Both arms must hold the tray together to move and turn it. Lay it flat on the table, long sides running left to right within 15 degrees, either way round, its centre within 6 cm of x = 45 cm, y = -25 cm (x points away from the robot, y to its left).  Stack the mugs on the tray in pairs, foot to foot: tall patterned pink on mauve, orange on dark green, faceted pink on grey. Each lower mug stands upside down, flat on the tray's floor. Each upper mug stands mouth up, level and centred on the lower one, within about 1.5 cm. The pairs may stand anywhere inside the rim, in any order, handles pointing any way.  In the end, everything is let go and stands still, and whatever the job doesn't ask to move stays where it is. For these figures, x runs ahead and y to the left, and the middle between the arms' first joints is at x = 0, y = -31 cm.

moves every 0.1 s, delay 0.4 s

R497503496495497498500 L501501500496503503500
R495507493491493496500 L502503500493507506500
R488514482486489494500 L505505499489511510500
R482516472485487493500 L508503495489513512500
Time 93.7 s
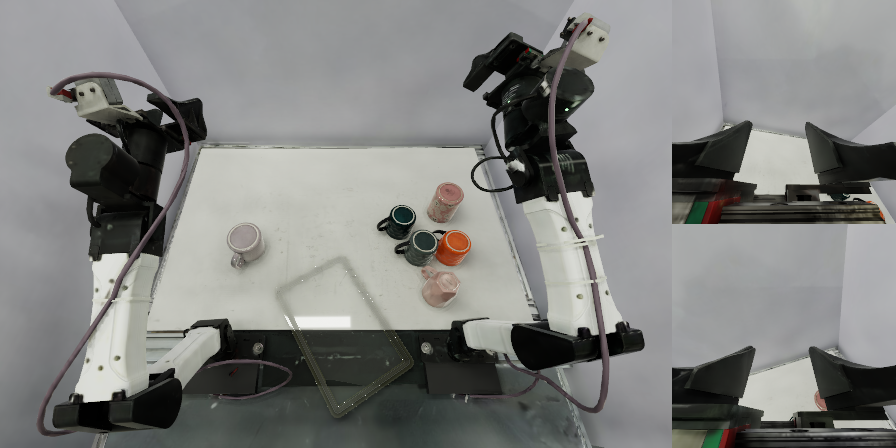C559 R570581387517486598594533488084 L420588371499477597595471494085

R483515470486488493500 L511504495490513512500
R481516464488489493500 L514510494490513511500
R479514461490489494500 L513513494490513511500
R475515458490488494500 L513510492491513512500
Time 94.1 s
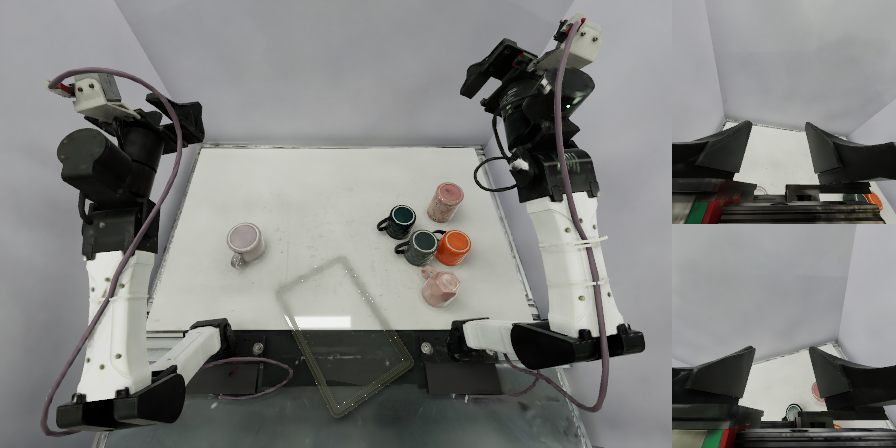C559 R568586385510498599595529491084 L419589371505485599596475491085

R480513465492490494500 L511504492494511510500
R481521468491492494500 L512506493494510510500
R481528470490492493500 L513509492493511510500
R477533468488492493500 L513511492492511511500
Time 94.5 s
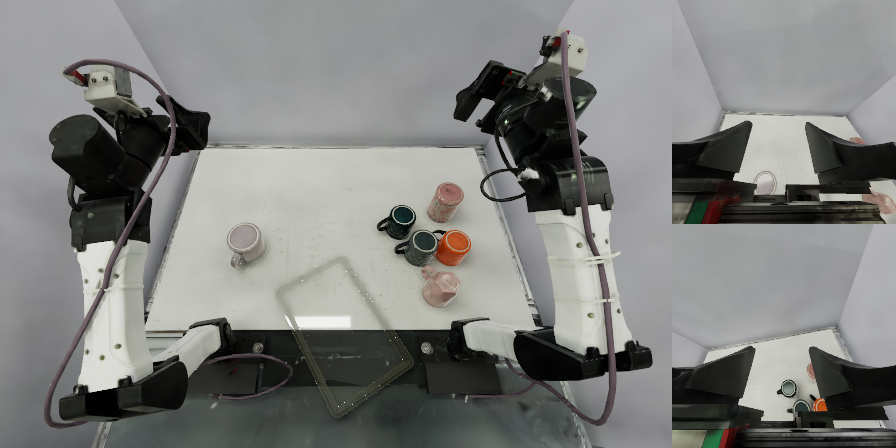C559 R562592375501510599597524497084 L422595371517499599597481483085

R485524473491494494500 L512507492494510509500
R487520472492496494500 L513510492494510509500
R488522471492496494500 L514512491493510510500
R483527467491495493500 L516513490493511511500
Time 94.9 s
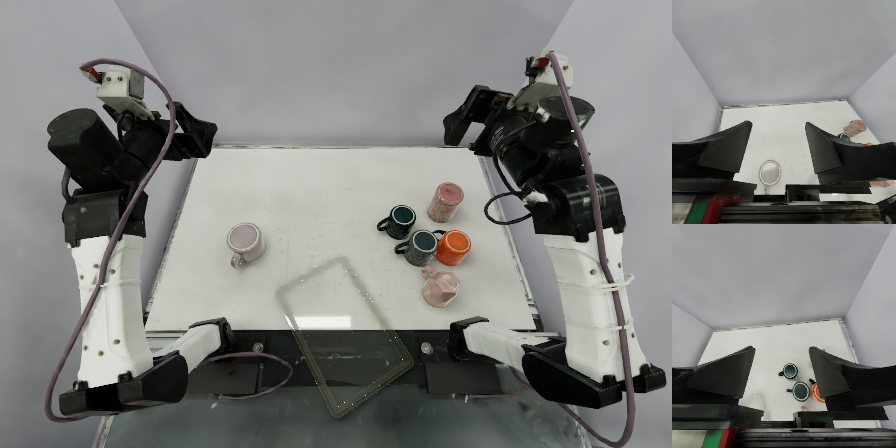C559 R555599365491520598598520505084 L425599370525509596596487476085

R488523473493497495500 L515509491494510509500
R490522473492498495500 L516511491494511509500
R490522473492498495500 L517512490494511509500
R485526469491497495500 L520514490493513510500
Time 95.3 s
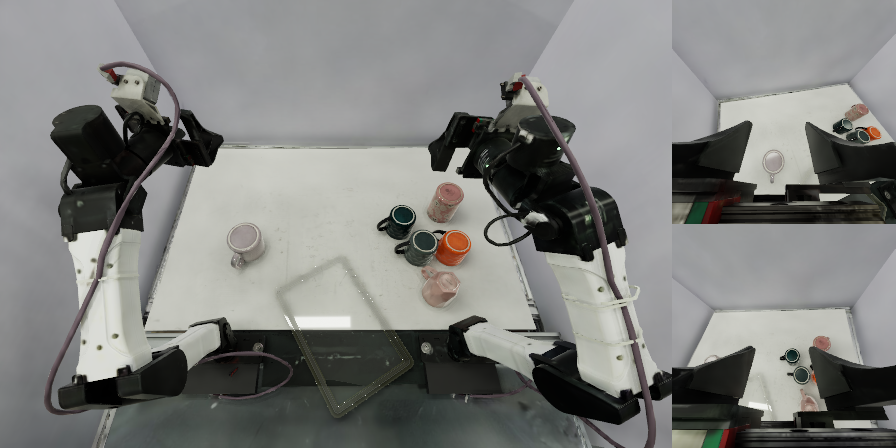C559 R548605356484529594598515512084 L427604368531519593595492470085

R489523475492499496500 L517510491494511508500
R491523475492499496500 L516510490494511509500
R491523475491500496500 L516511490494511509500
R486527470490498495500 L519514488493512510500
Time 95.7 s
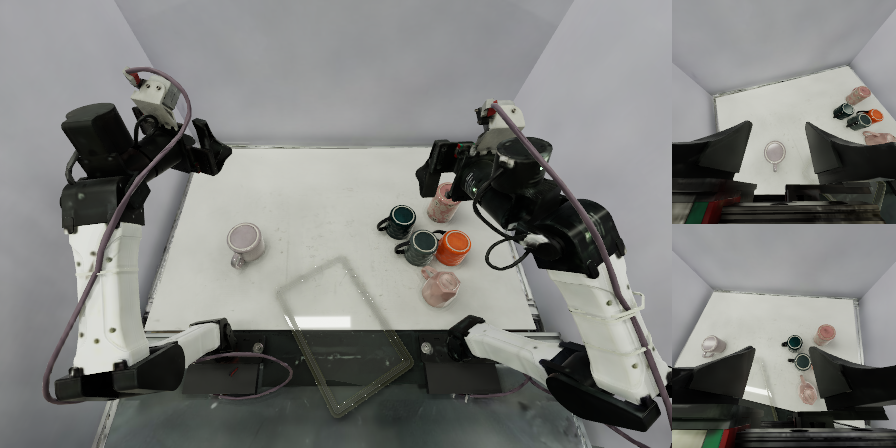C559 R542612347478537590598511519084 L431610367537530588592496462085

R490523475491499496500 L515510490495510508500
R491525477491499494500 L514512491494510509500
R491527478490499493500 L513513491494509509500
R485531473488496492500 L516515490493511510500
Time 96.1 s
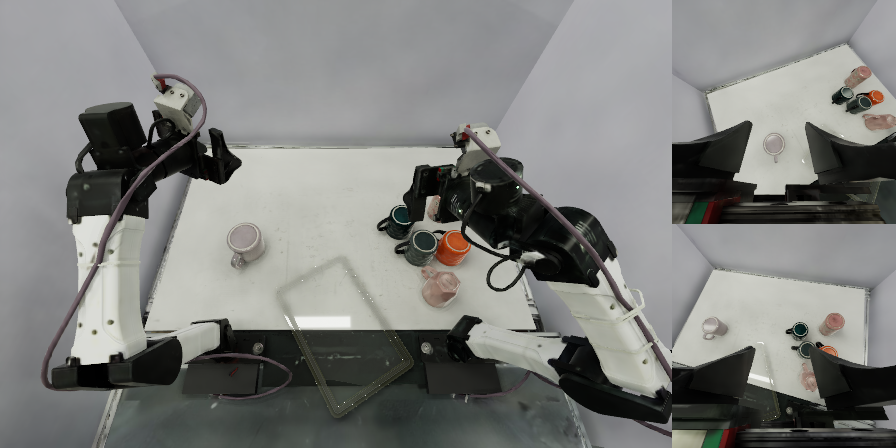C559 R536618339473546585596508526084 L436615365543540581589498453085

R490524480490498494500 L512511492495508508500
R491528481488497492500 L512514491493510510500
R490530480486495490500 L514517490491511512500
R491526482488494492500 L513514491493511510500
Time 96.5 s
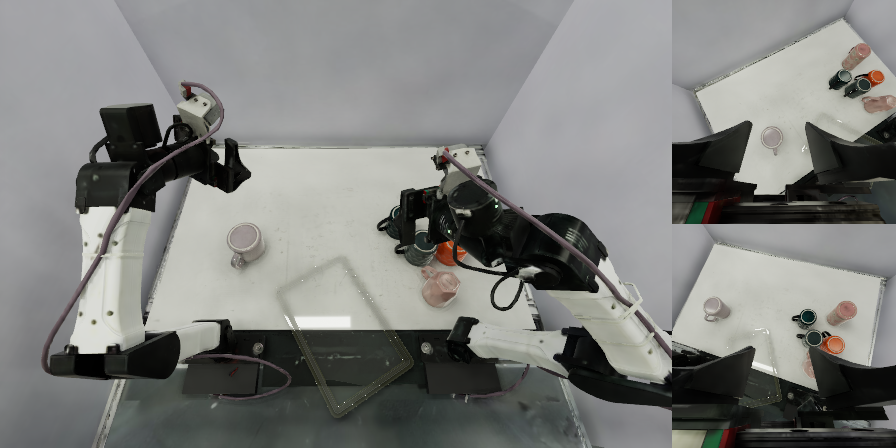C559 R531625330469554578594507532084 L440621362548550572584500445085

R493524484487493492500 L513520490490512512500
R497520488488493493500 L510521489490512512500
R498516491490494494500 L510515491492511511500
R499510494493495496500 L509516491492511510500
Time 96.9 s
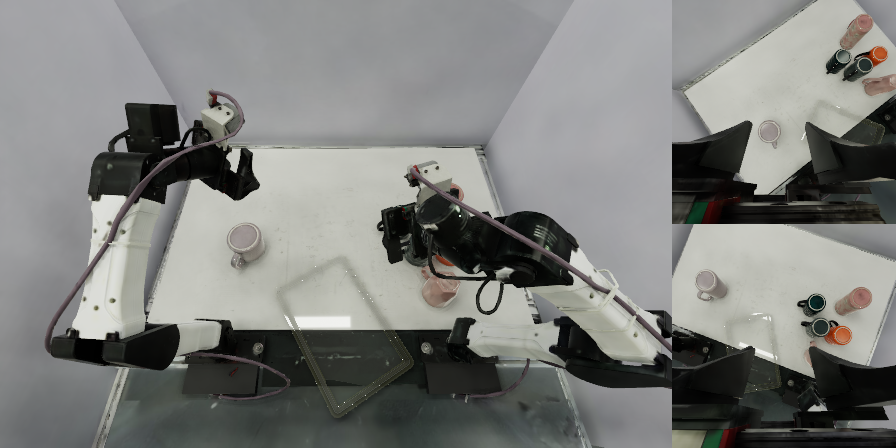C559 R527633325471567569593502537084 L445627360550561562577501437085

R502505497497497497500 L505514492493510510500
R503501498 L505512492494510509500
R503501499 L504510494494509508500
R503501500 L503508494495508507500
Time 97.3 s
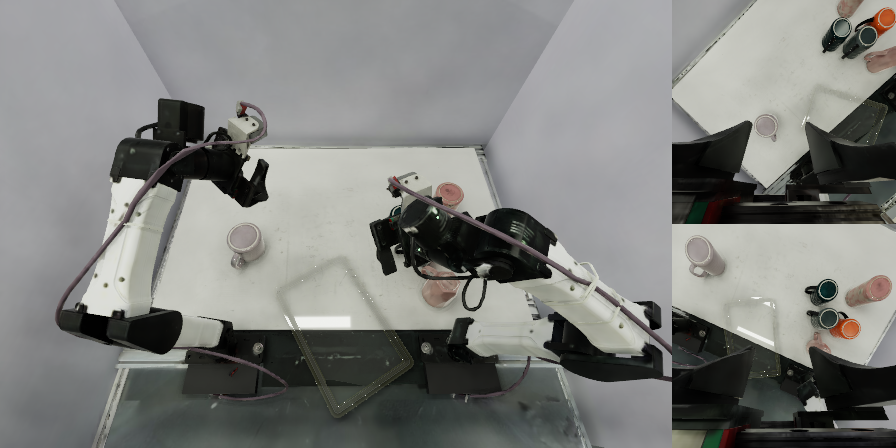C559 R525638322470574560590502543084 L448634358549572549570501429085

R503500500 L502506495496507506500
R502500500 L502505495497507505500
L502504495497507505500
L502504496497507505500
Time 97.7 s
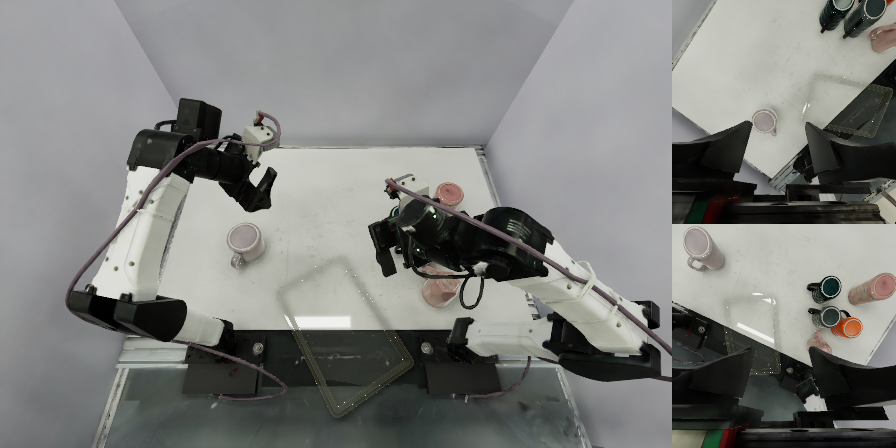C559 R525639321470575559590501544084 L450639357547579540565500424085

L502502497498506504500
L501500497499504503500
L501497497500503501500
L501495497
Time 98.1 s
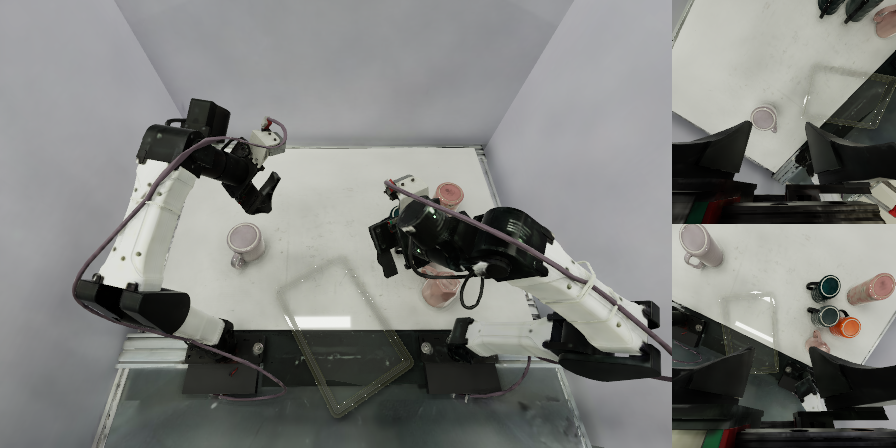C559 R525639321471576558590500544084 L450642357545583534561499421085

L502494498
L502494498
L502495498
L502498498
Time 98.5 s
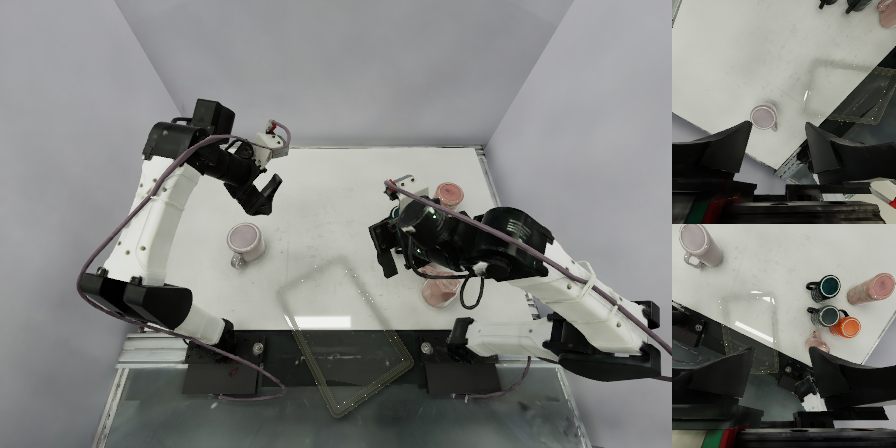C559 R525639321471576558590500544084 L450643357544584531560499420085

L502501498
L501500499
hold
hold
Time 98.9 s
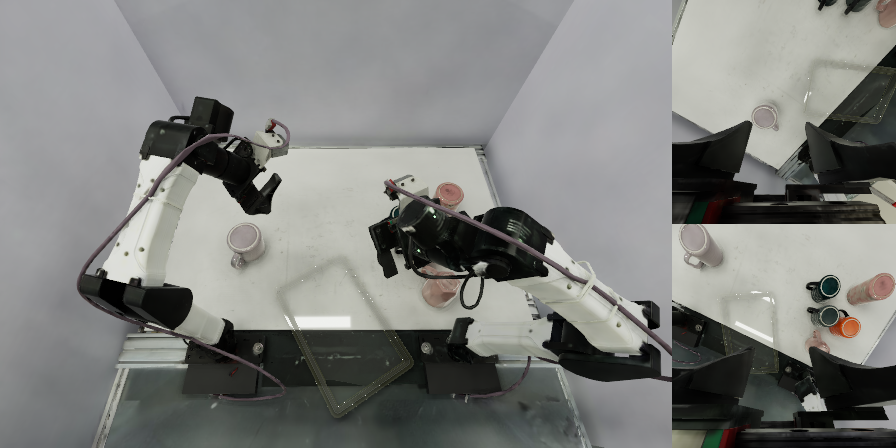C559 R525639321471576558590500544084 L450642356544584532558500419085

hold
R495507492497500499500 L507511499501500498500
R490515484494499498500 L514522497502501496500
R485524475491499497500 L521533494504501494494
R481531469490499496500 L526534494507501492494
R481537466489500495500 L529529498510500489495
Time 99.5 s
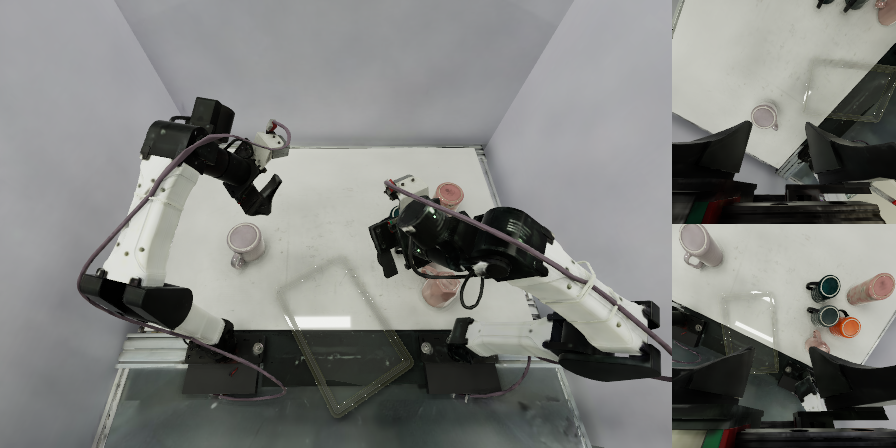C559 R526639321471576558590500544084 L450642356544584531558500418085

R488528476492502496500 L523515505510499490500
R488527476493503497500 L524516507510498490488
R487527475493503497500 L526519506509498490489
R483532468493501496500 L529529499508499490492
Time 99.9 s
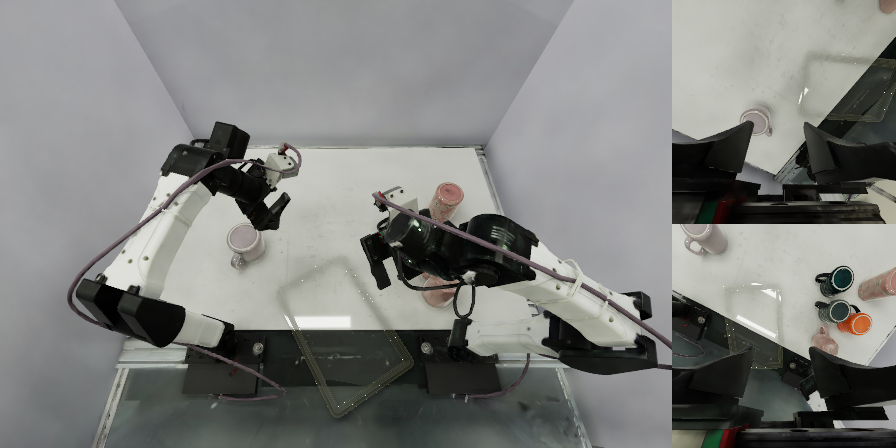C559 R520645314471581551588502548084 L455656351547584528554497416080

R486527475494502496500 L523520500507499491500
R485527475495503497489 L524518504508498490488
R484527475495503498489 L525519505509497490488
R481531469494502498492 L529527500508498490491
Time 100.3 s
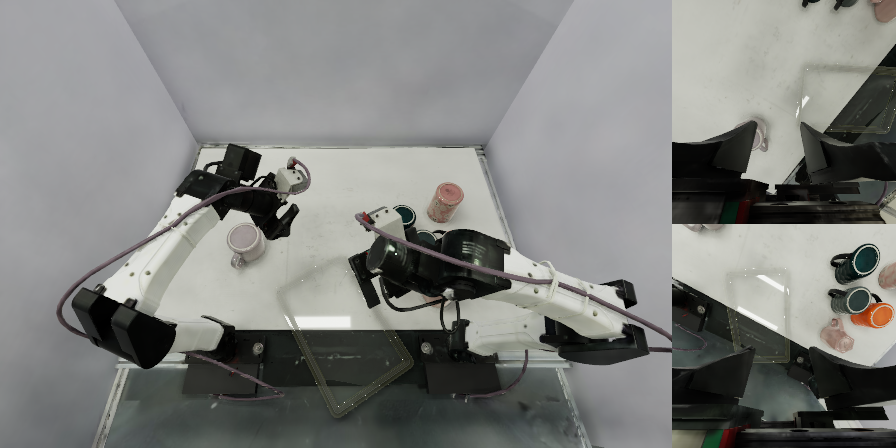C559 R516652306473585546587502548084 L462665349552580530553498415069

R484526476495502498500 L523520500507498491500
R482526475495503499494 L522518504509497491495
R481526471494502499494 L522519506510496490495
R478531464493501499495 L525526502510497489500
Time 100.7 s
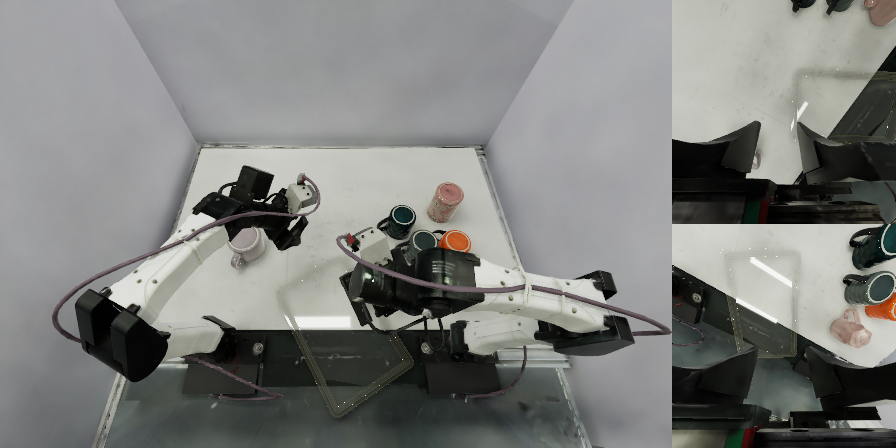C559 R512659298476588541587501549074 L469674346557576531551497414057

R483527471494501498500 L519518504508497491500
R483528471494502498493 L517514508509496491500
R483527469494502498493 L516512511510496490500
R481531463493501498495 L516522507509497490500
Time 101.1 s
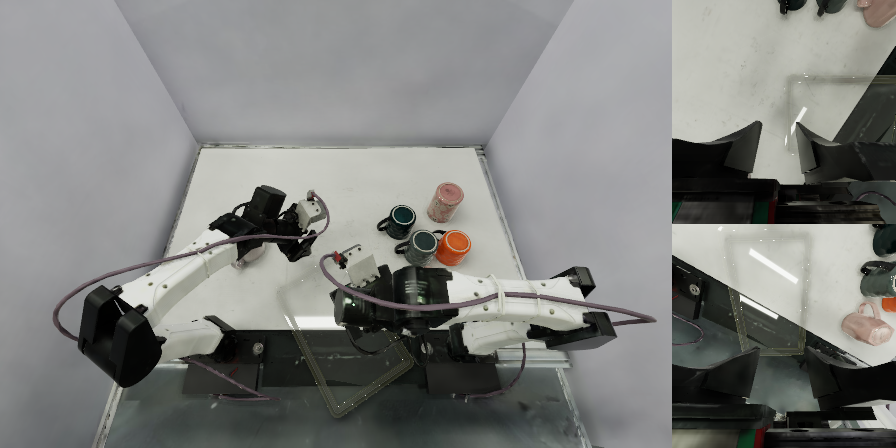C559 R507665291478590538587501549068 L475684343562572532549497413053

R486527469494501498500 L511519505506497492500
R486528470493502498492 L509514508506497493500
R486527468493502497492 L507508510507497492500
R483532462492501496494 L506511508507497492500
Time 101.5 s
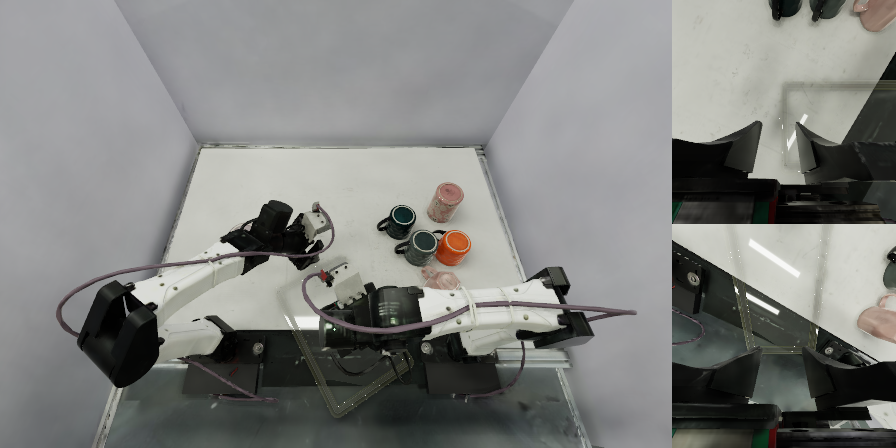C559 R502672284480592534587501549062 L479691342566566535548498412053

R487527468493500496500 L504511505505497494500
R485524468492501498500 L504505505504497495500
R483521467492501499500 L504497506504498496500
R481524463491501498500 L502496505503498496500
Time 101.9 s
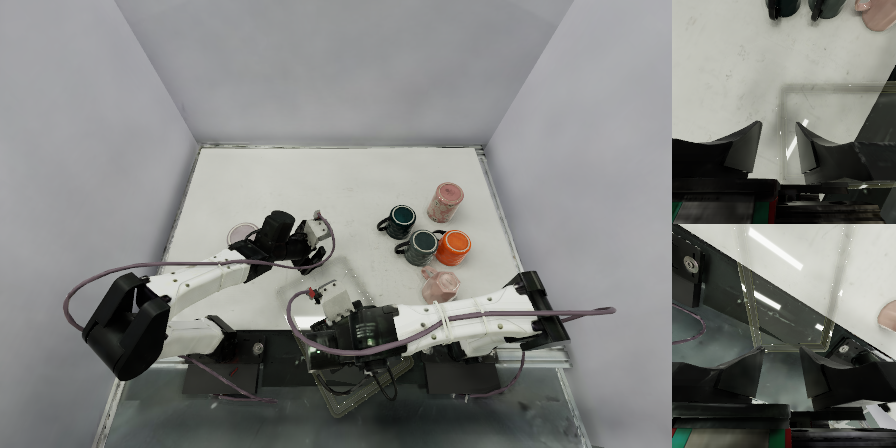C559 R497680276483594530587500549054 L481696343569562537548499412053

R484519467493500498500 L500499503502497497500
R485516470492501498500 L500499502501497498500
R488512474493501499500 L500500502501498498500
R488512474493501499500
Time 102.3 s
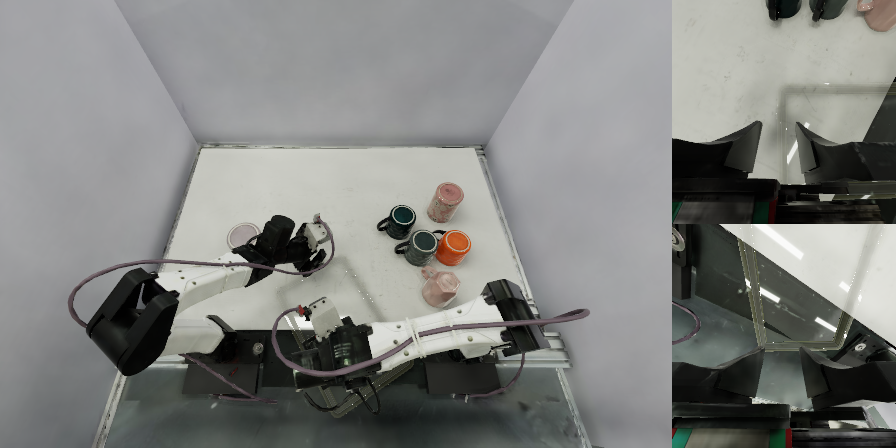C559 R493688269487596526587499549054 L482697344570560538548500412053

R490513475493500498500
R493510478494500498500
R494508481494500498500
R496507483495500498500
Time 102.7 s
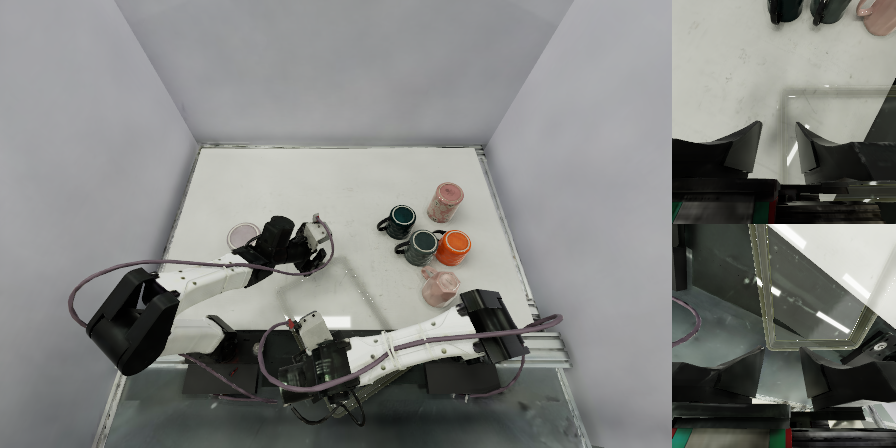C559 R489693264489597521587499549054 L482697344571558540549500413053

R497508484495500498500
R497509484495500498500
R497508484495500498500
R497508485495500498500
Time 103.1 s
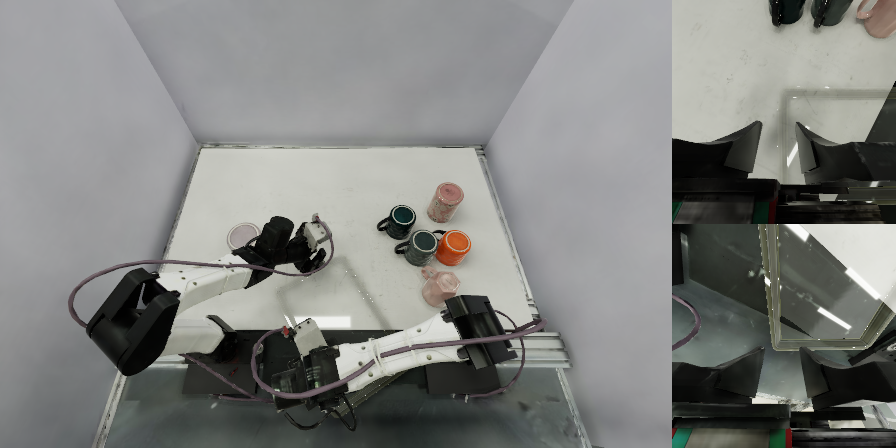C559 R487696261491598517587499549054 L482697344571558540550500413053

R498505486496500498500
R499503488497500499500
R500501489
R500500490
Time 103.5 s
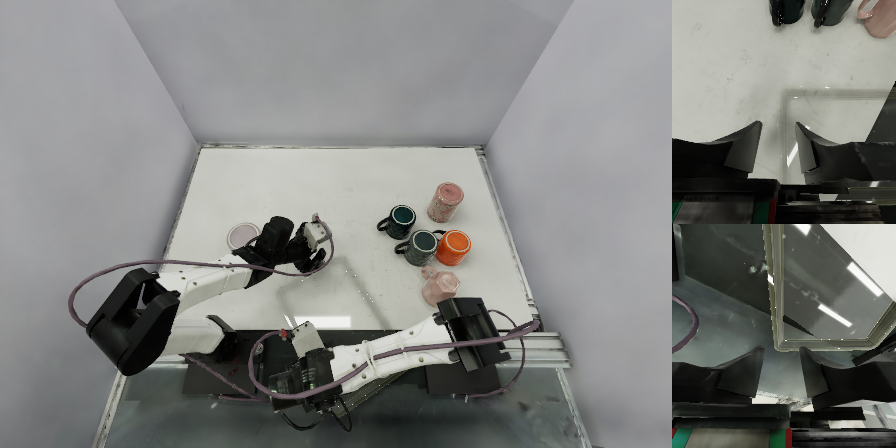C559 R487698259493599515587499549054 L482697344571558541550500413053

R501500490
R501500490
R501500491
R501500494
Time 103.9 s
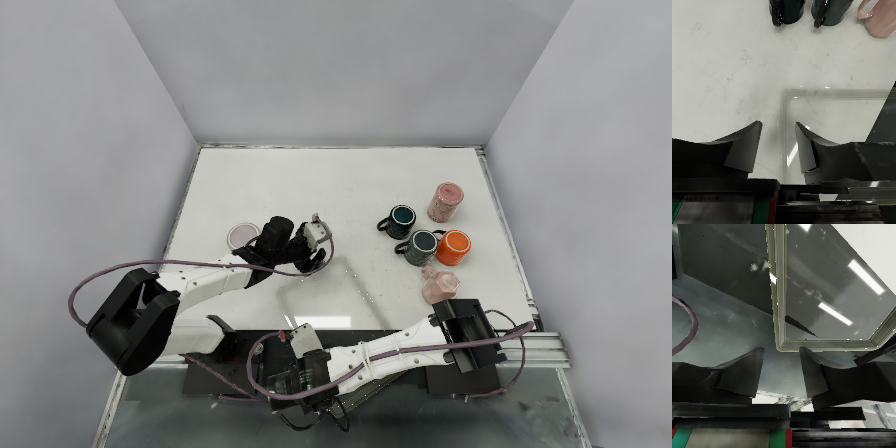C559 R486699258493599514587499549054 L482697344571558541550500413053

R501501498
hold
hold
hold
hold
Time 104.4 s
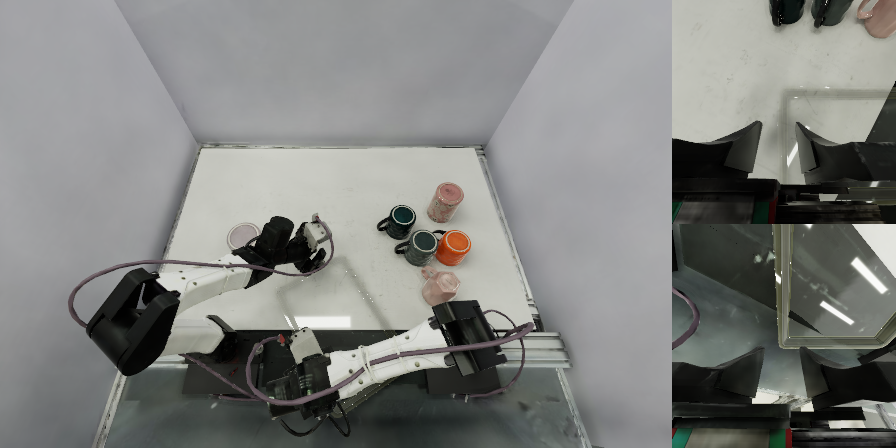C559 R486699256493599512587501549054 L482697344571558541550500413053

R502510500500500499493 L499510498500499500494
R503520498500500499493 L500521497500499500494
R503520498500500499495 L500519498
R504526498 L503520501
R504526499 L506514504502500498500
R504527499 L507514505503500497500
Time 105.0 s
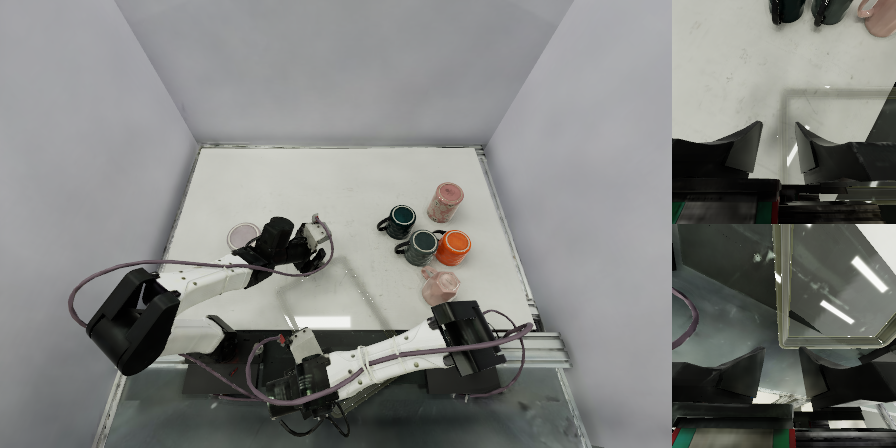C559 R486700256493599512587500549048 L481699343570559540550500413048

R504522499 L506511503502500498500
R503519499 L507507504503500497500
R502516499 L507504505503500497500
R503517500 L507506504503500497500
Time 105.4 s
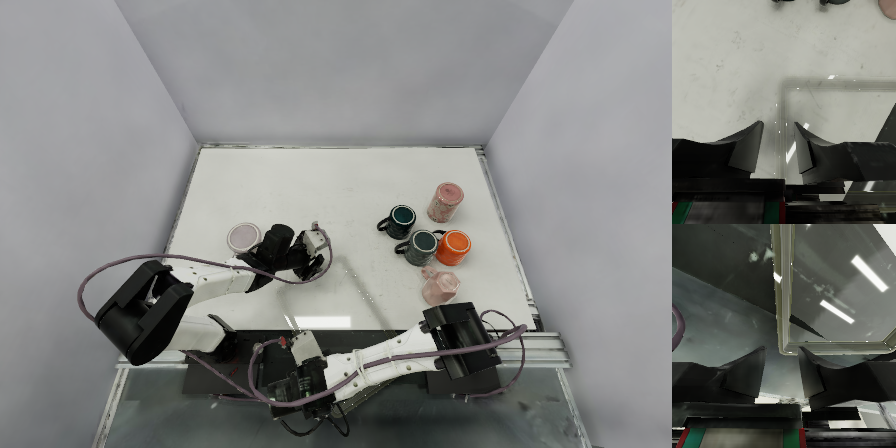C559 R486706255494599512587499549047 L480707342569561540550499414047

R505518500 L506508502
R506516500 L505505502
R505515500 L506504503
R505514500 L506505503
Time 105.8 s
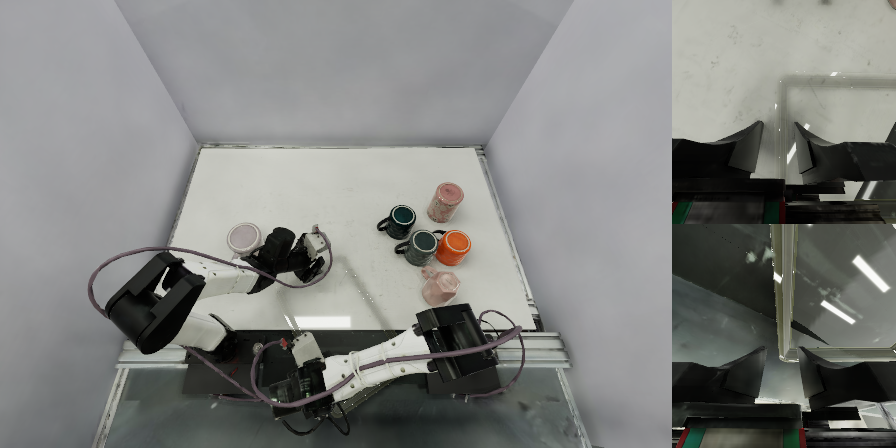C559 R486709255493599512587500549047 L481710343569560540550500414047

R505513500 L505505502
R506512501 L504504501
R506509501 L504500502
R507508501 L505499502
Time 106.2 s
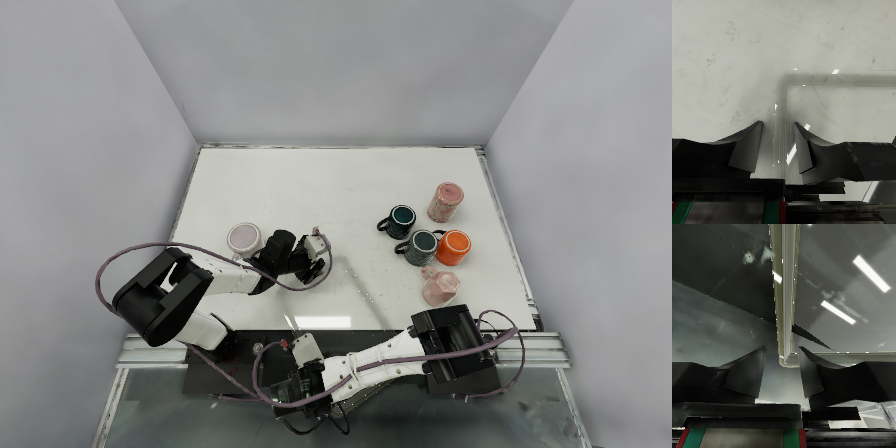C559 R485712255493599512587501549047 L481712343570559541550500414047

R507508501 L504500501
R508508501 L504500501
R506506501 L503500500
R503503500 L502500501
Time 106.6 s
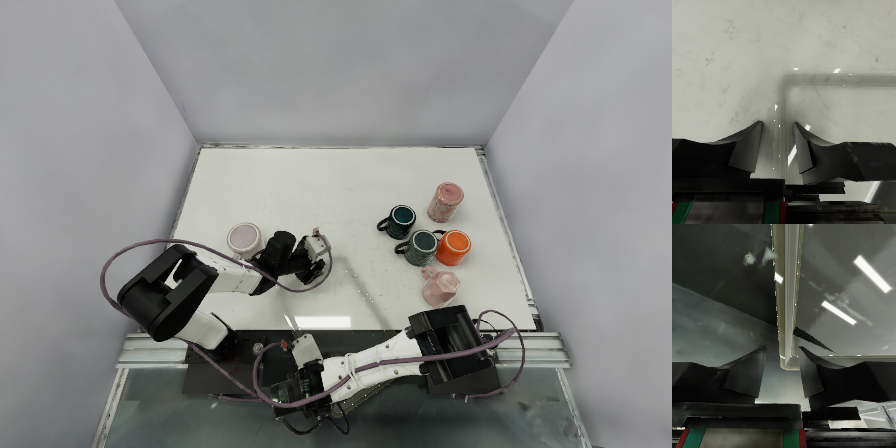C559 R485713255493599512587501549047 L481713343570559541550500414047

hold
hold
hold
R501500500500499500460 L500500500500500500460
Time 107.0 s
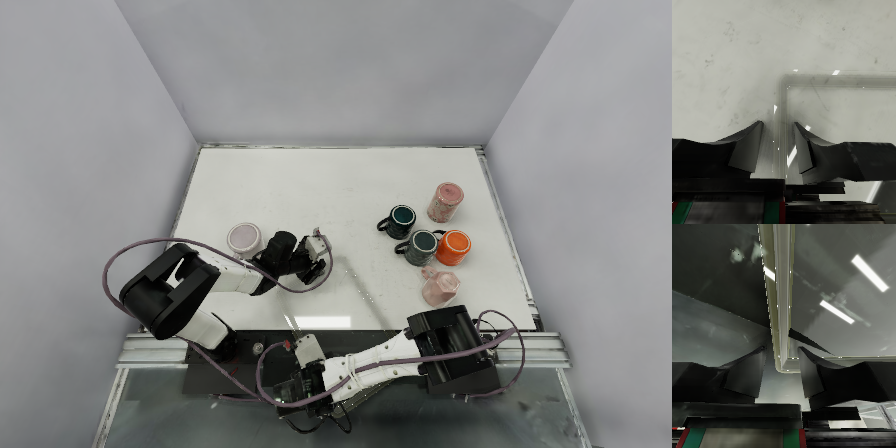C559 R487714255494599512587499549047 L482713343570558541550500414047

R501499500500499500460 L500500500499500500460
R500499500500499500464 L500500500499500500464
R499500501501500501483 L499500500500500501483
R499500501501500501482 L499500500500500501483
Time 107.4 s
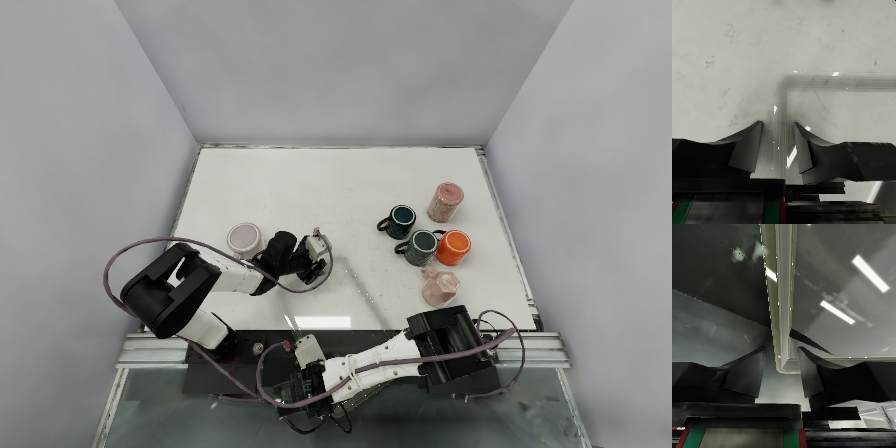C559 R487715255494599512587500549036 L482713343571558541550500414036

R498500501501500501482 L499500500500500501483
hold
hold
hold
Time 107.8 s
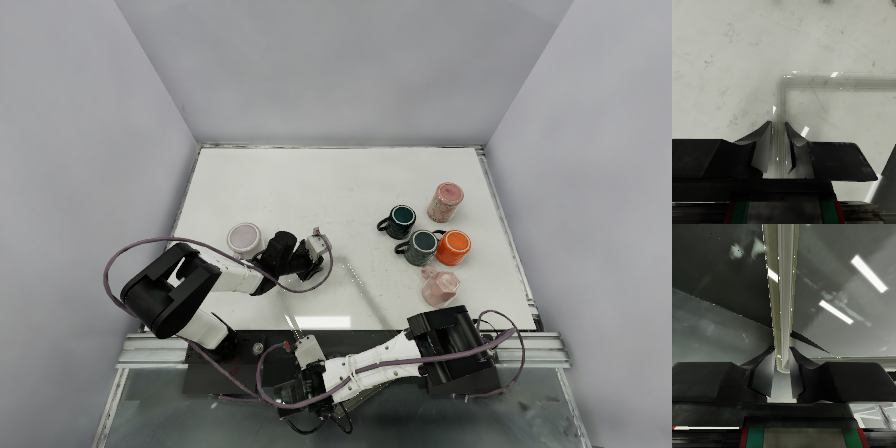C559 R487715255494599512587499550019 L482713343571557541551499414018

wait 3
R499494500 L500494500
R500488500500500500490 L500488500
R500483500 L500483500
R500478501 L501479501
R498478507 L503483508
R496479514498503500490 L504488515502502498490
R495481521498503500490 L505491524503503498490
R493482528498504501490 L507493530503504497490
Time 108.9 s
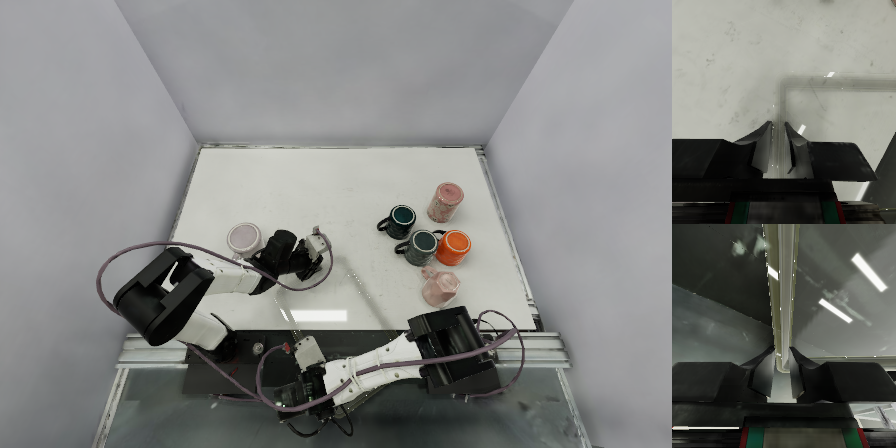C559 R487714254494599513586499551019 L481710343569559541551498414017

R490482537498504501490 L506493538504505498490
R488482541498505502490 L506493543504505498490
R486483546498505502490 L504493547504506498490
R483483549498505502490 L502494550504506498490
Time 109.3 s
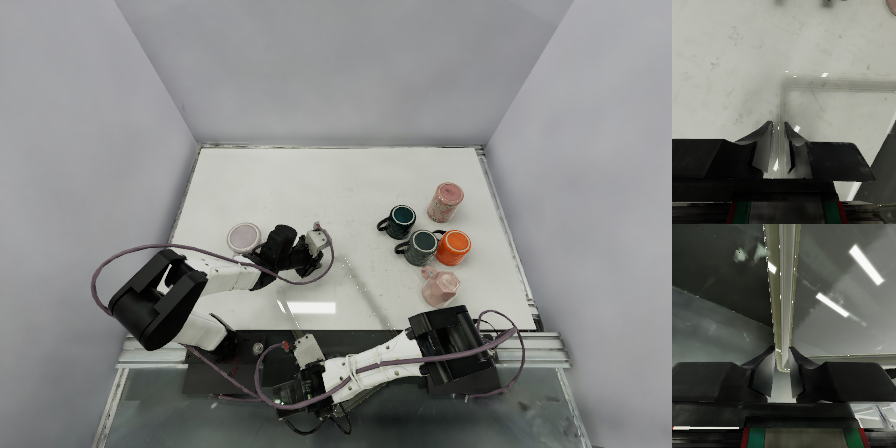C559 R487713258495599513587498550018 L482709346569560539551497414017

R485483537498504502490 L500495538504505498490
R483484537498503502490 L497496537504505499490
R482488538498503502490 L496497538504505499490
R484490534499503502490 L497498534504505499490
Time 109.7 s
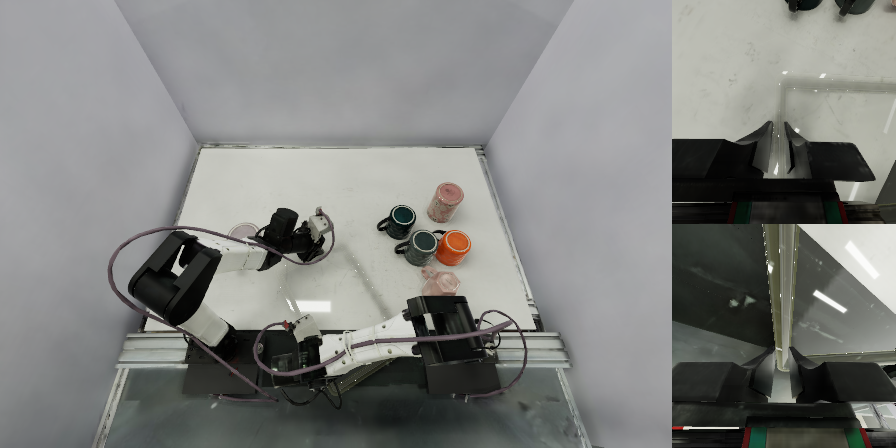C559 R485713270497599513588497546017 L483708358571560537548496412016

R483492539499503501490 L495498539505504499490
R482493541 L492498541505504500490
R483493535 L493498535505504500490
R482493540 L490498540505503500490
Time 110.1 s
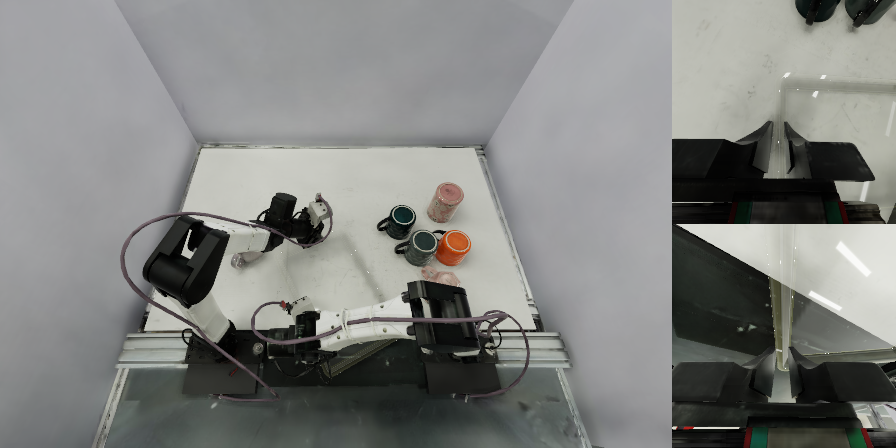C559 R482711280496599513590498544017 L483707369573559534545495411016

R482492542 L488498541505503500490
R484492535499501502490 L490498536504503500490
R483493540 L487498540504502500490
R482493541 L485498541504502500490
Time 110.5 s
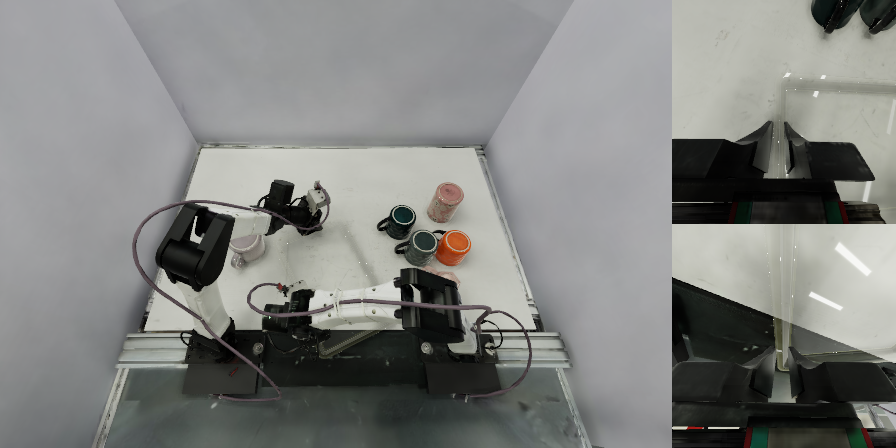C559 R478711289497599513591497542017 L481707378574559533544495410016

R483493535 L487499535504502500490
R483494539498498502490 L483499539505501499490
R484493539498497502490 L481499540505500500490
R486492534498498502490 L484499534505501500490
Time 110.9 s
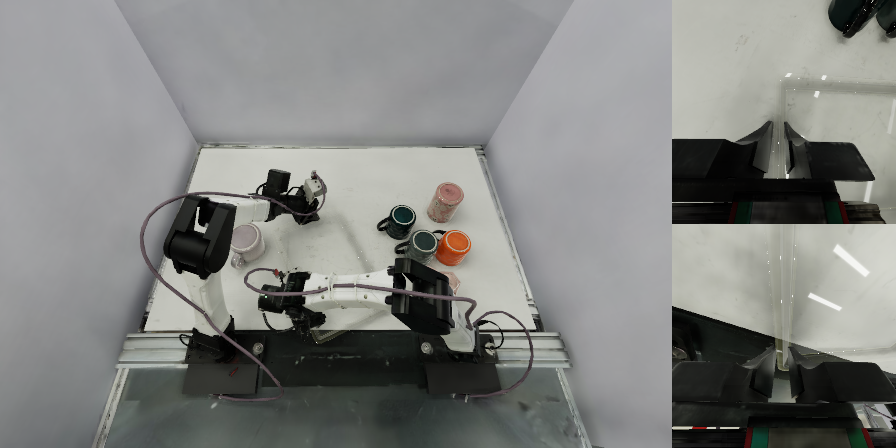C559 R475710299497599514591497541016 L478707388574559532543495410016

R486493538498497503490 L481498538505499499490
R486492538498496503490 L478498539505499499490
R488492533498496503490 L482498533504499500490
R488493536498495503490 L477498536504498499490
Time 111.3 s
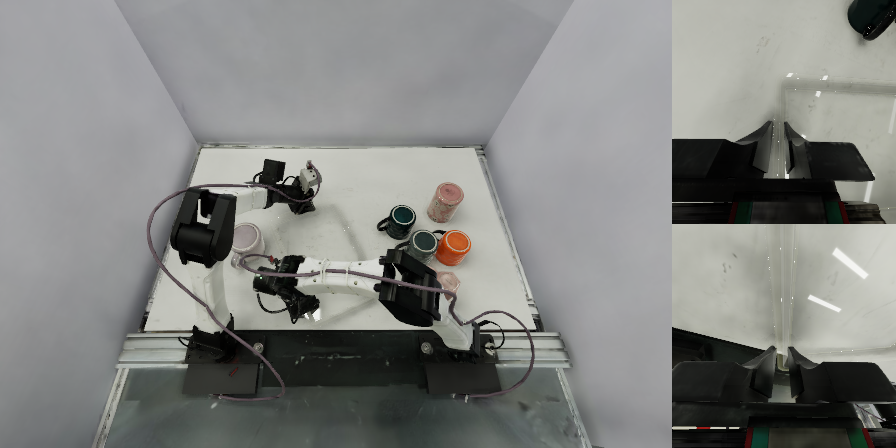C559 R470711309498599514591496541016 L474708398573559533544495410016

R490493536497493503490 L474499536504496500490
R490493530497494503490 L478499531504497500490
R493493533497492503490 L473499533504495500490
R495493534497490503490 L470499533504493500490
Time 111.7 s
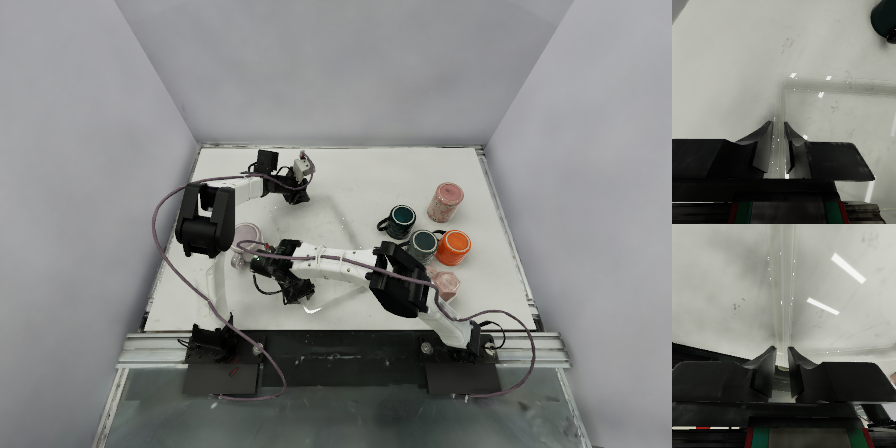C559 R468711318497599514590496544016 L468707407573559535547496412016

R496493529497491502490 L475499528504494500490
R499494533497488502490 L468500530504491500490
R504494534497486502490 L465500529503488500490
R504493530497487503490 L471500526503490500490
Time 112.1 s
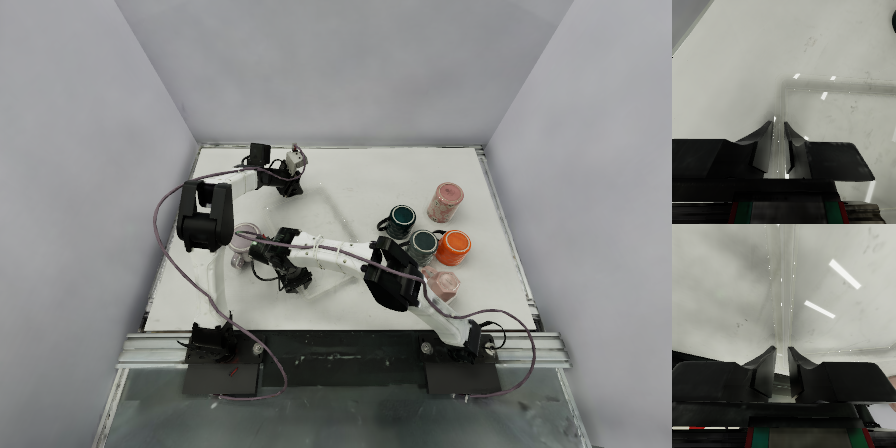C559 R466711326497599514587496549016 L462707414570559539551496414016

R511494534497483503490 L465500526503485500490
R517494537497479503490 L461499525504481500490
R514495532497483503490 L468499521504484499490
R520495534498480503490 L467499517504481499490
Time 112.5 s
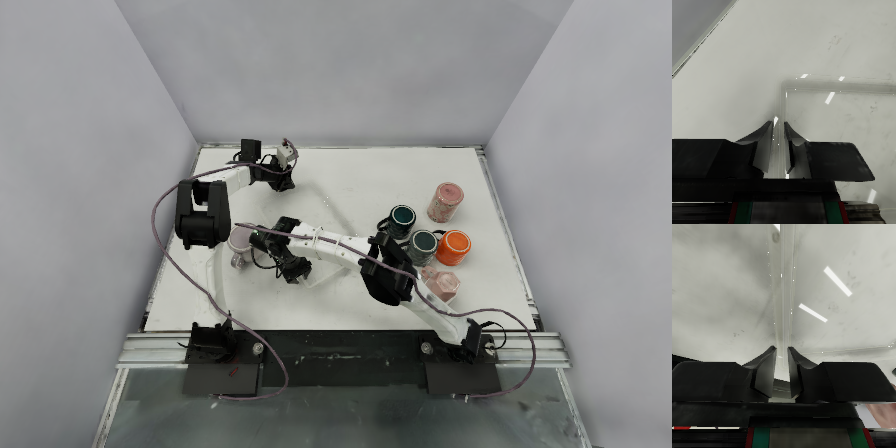C559 R466711333496599513582496558016 L453708421566559546559496420016

R526495534498478504490 L467499512504479500490
R522495528498481504490 L474498509504482500490
R525489532499479506490 L473491507506480501490
R525484536499478508490 L472483506507479502490
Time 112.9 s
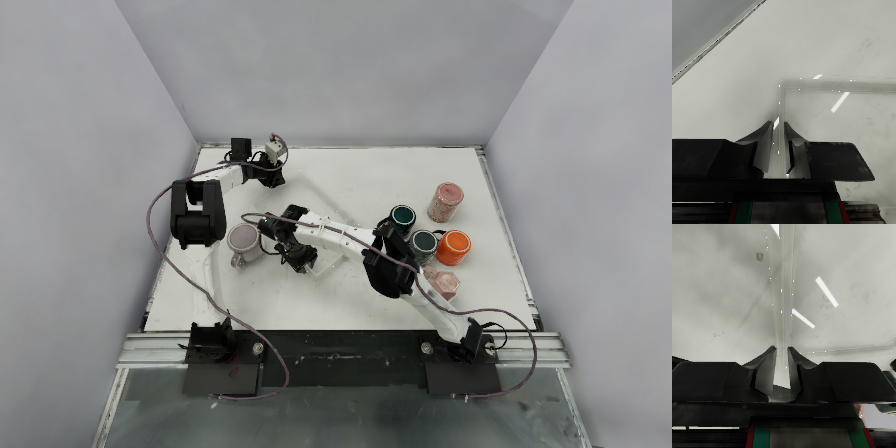C559 R471710341496599511572495570016 L444708425558560555571496429016

R520482531499482509490 L475482505507482502490
R522481533500481509490 L478482504507481502490
R525482535501481509490 L481483502508481501490
R520482529501484509490 L485483502508484501490
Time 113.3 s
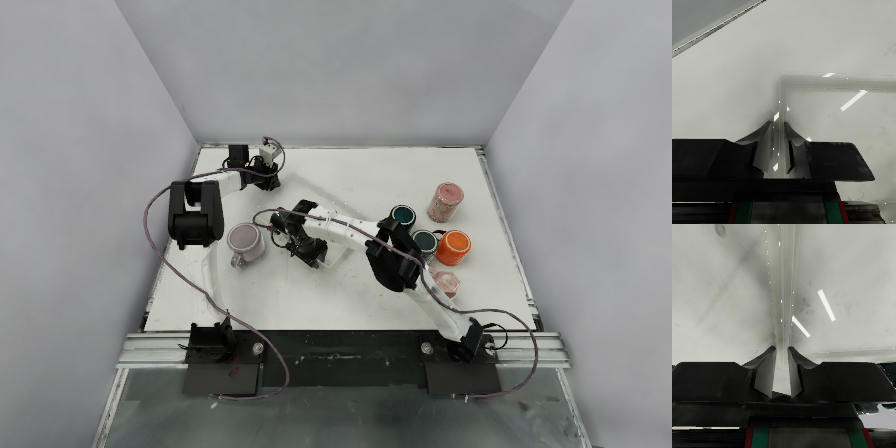C559 R481714346499600507557495582016 L439712424548561563582494443016

R523480531500483509490 L487482501507484501490
R525481534500483509490 L489482501507483502490
R528483534500482508490 L493484499508482502490
R530485533500483508490 L495486497508482502490
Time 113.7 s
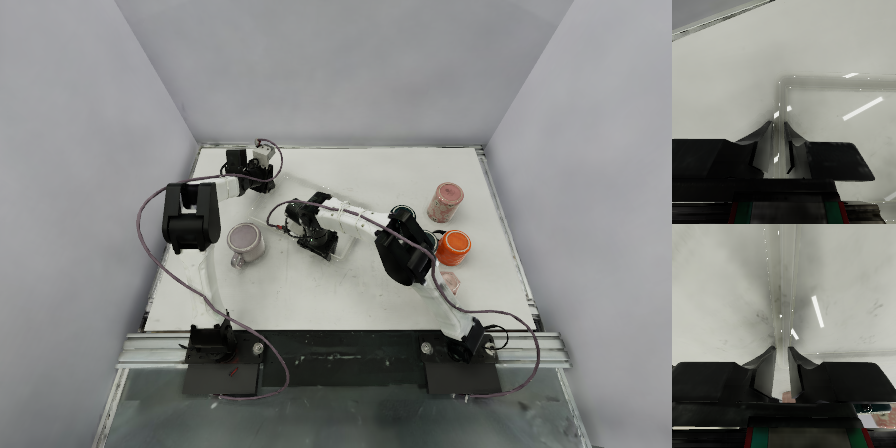C559 R489714352497600505542497591016 L434712422536562570591495458016

R526488530500485508490 L498488499508485502490
R522490528501487508490 L498491500507486502490
R517493524500489508490 L498494501507489502490
R513496521500490508490 L497497500506490503490
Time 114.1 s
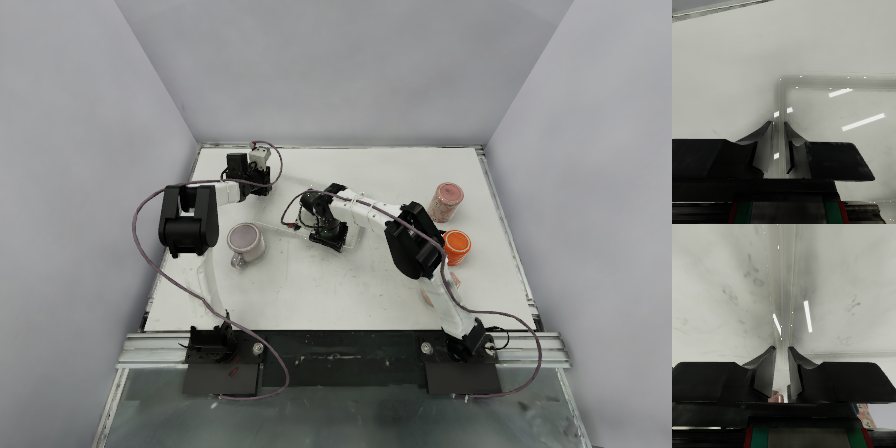C559 R498714360496600503527499596017 L432712419524562575596495473016

R508498516500493507490 L497500501505492503490
R505500512499494507490 L496502500504493503490
R502501508499496507506 L496503500504495503506
R501501506498497507500 L495503500503496503500
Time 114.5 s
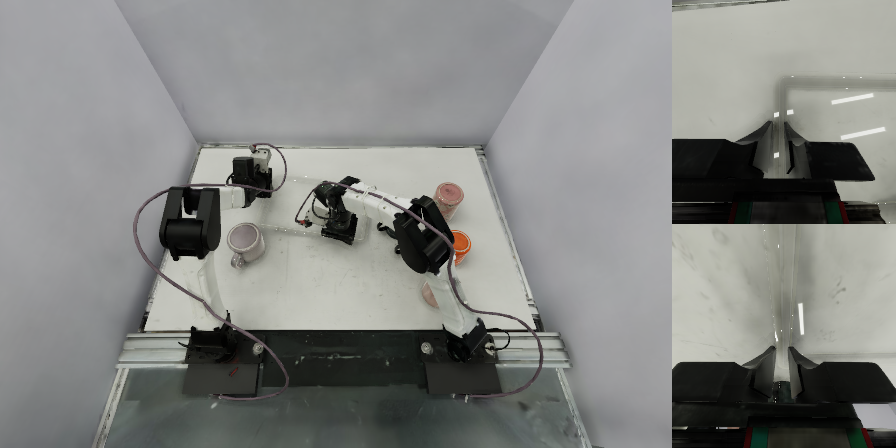C559 R505714366494600503517498599017 L433712418516560578598496483016

R500500505498497506514 L495502500503497503514
R500500504498497506509 L495502499502497502509
R500498504498498506524 L495500500502498502524
R500495502497498505515 L498496501502499501515
